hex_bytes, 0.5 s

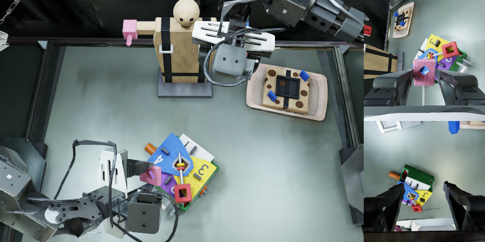R 90 576 358, -8 97 -21, 98 3 -21, 61. L -61 613 151, 58 68 46, -1 57 -82, 36. Camera 808, 0 92 40, 100 0 0

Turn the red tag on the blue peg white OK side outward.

93D8FD6BD777A1464708B70E5AD87FABD827467FFF
